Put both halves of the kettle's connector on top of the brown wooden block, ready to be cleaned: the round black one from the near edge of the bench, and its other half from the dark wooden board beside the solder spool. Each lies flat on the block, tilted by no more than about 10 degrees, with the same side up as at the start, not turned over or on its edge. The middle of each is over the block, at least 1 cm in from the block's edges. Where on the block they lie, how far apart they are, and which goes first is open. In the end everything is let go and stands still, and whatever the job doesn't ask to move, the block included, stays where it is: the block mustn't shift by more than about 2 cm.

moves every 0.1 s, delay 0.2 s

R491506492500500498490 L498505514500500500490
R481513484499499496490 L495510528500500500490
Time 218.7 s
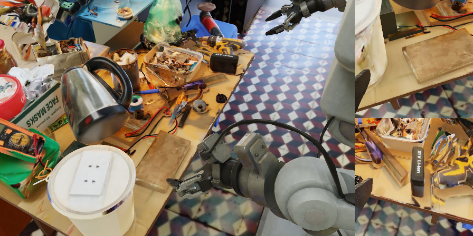C545 R573642493418556514518502598101e700602422 L504645352441559556568498574101e634595288

R479509481499498497492e507496522 L497509531501501500493e485507492
R479509481500498495483e508495531 L497508532501500501482e483506490
R480516476499497491485 L497512534501500501484
R475515473498496491489 L497513540502501500488
R481507483499497495500 L497509526
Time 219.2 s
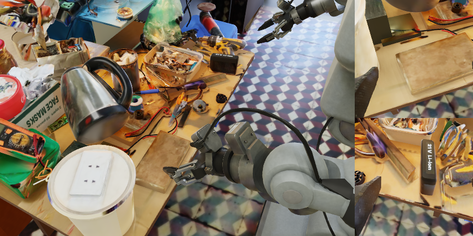C545 R566650485425565513517501598079e702599435 L501650365439558554566499575078e628600287

R488515478499496492485e507464587 L496508526501500501483e482511497
R485519476499497491485 L493511529500499501484e478515499
R482521471499495490489 L495514539501500500488
R487513479499497494500e474486564 L496509526
R488514482500497493495e468491555 L495509526501500500487
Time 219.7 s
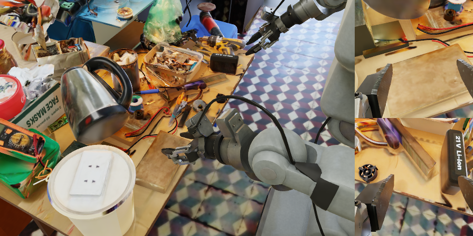C545 R557656476434574509514500599063e698591471 L497656379438557554566500575061e620608288

R487519479499497491500 L491512529500499501487e477519508
R483520476499496491500 L490514536501500501491e473521511
R488513484499498494500e461502535 L495510526
R489514485500498494500e460503530 L493509524
R488518481500497492500 L490511529500499500500
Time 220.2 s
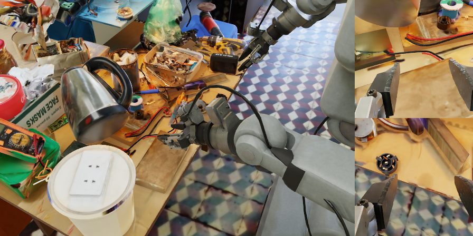C545 R552664466444583506511501599058e679591495 L493661392437556554565500576048e610618294

R486521477499497491500 L488513535501499501500
R488513485500498494500 L493509525e478511507
R490511488500498497500e471507510 L491510523e475509505
R492513488500499497500e476508505 L488511526500500501500
R494514487500499496500 L489511529
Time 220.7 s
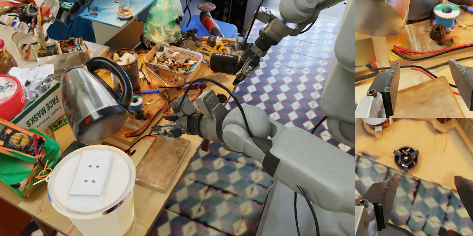C545 R547672457454588504508500600058e660596504 L488665404435555553564501577048e602625301

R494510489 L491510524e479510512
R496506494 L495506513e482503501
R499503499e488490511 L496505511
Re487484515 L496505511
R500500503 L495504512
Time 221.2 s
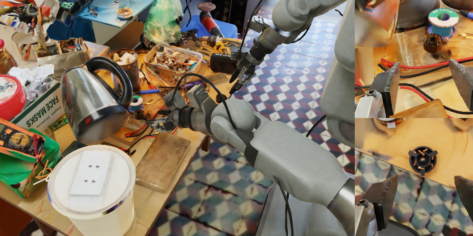C545 R545676452457590503507501600058e653599505 L483669413435554553564501577048e593629305

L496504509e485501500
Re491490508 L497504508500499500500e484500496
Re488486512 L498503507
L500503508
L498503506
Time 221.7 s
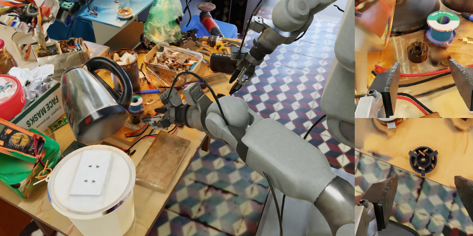C545 R545676453456590503507500600058e649594509 L481671418434554553563501578048e587630306

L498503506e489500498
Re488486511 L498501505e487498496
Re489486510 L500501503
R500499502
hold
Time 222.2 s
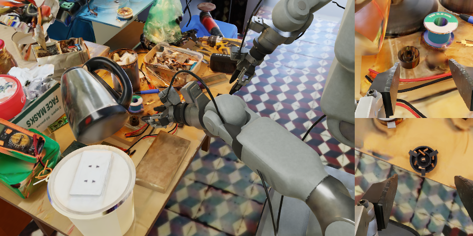C545 R545676453457590503507500600058e647591511 L480672420434554553563501578048e584630306

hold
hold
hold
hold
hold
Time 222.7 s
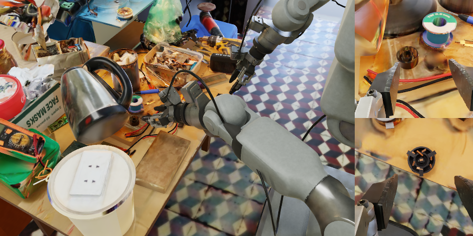C545 R545676453457590503507500600058e646590512 L480672420434554553563501578048e584630306

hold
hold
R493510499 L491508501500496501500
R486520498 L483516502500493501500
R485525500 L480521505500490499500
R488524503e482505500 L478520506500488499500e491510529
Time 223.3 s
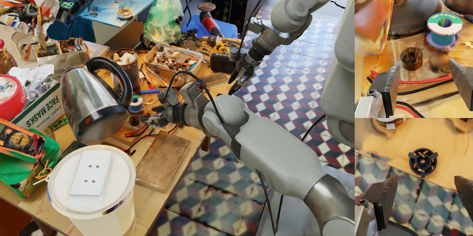C545 R543680452456590503507500600058e644591512 L477675420431553550559501581048e583632310

R492519503e484499503 L481515509500488500500e489509527
R494513503 L485513509499489500500
R497507501 L491510510500494500500
R499503501 L493507507e484500503
R499501501500500500460e494495504 L495504501500499500460e484498495
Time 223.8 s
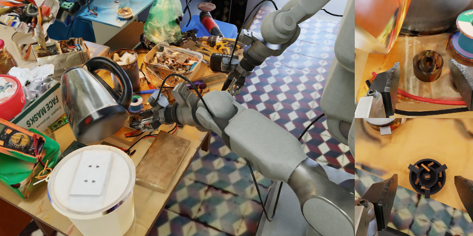C545 R539687453457590503507500600058e638594511 L468682423423553536543501590048e580635321

R499501501500500500460e494495504 L498501501500500500460
R499501502500500499460 L501500502500500500463
R500501501500500499467 L501500501500500500470
R500501501500500500466 L501500501500501500470
R501501501500500500466 L501500501500501500470
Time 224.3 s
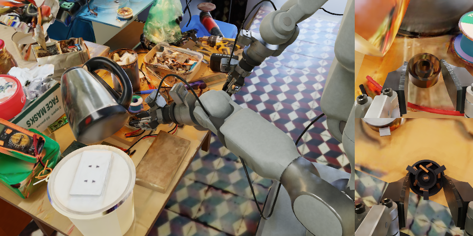C545 R539687453457590503507500600034e637593512 L467683424423553535542501591031e577635321

R500493501 L503496501
R500485501 L505491501
R496483501 L506490501
R493485501 L505492501e489497491
R494490502e491490506 L504495501e486496490
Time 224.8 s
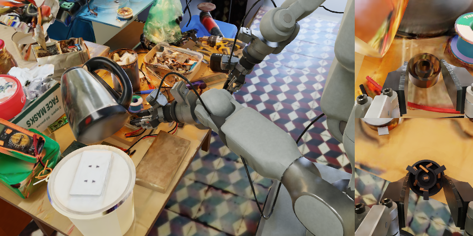C545 R539684453458591503507500600034e636591513 L468680424423553536543501590031e577635320

R494491501e490488507 L502494501
R495491501 L503494502
R496492500 L503496501
R496492501 L503497500e489497493
R497494500 L502498500e487496492
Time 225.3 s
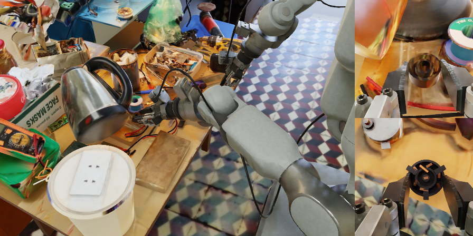C545 R537681454458591503507500600034e634588514 L470679424423553536543501590031e574634318

R497495500e494492504 L499496501
R498497499e494492504 L500497502
R499497500
R499498499
R499498498
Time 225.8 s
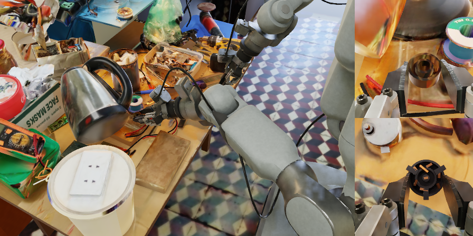C545 R536680455457590503507500600035e633586515 L470678424423554536543501590031e572633316

R499498498
R499499499
hold
hold
hold
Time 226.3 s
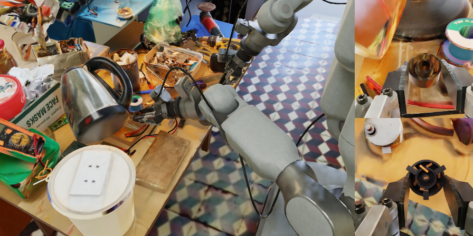C545 R536679454457590503507500600035e631587515 L470678424423553536543501590031e572632314

R490495491 L509499488500502500490
R480489482 L517498475500505500490
R480489484 L515500477499504499490
R481493485501499501490 L510499475500505500490
R481497480501498500490e467506494 L511498471501508500490
R476495472e461506492 L510501459499509500490
R485498487 L506499476499505500490
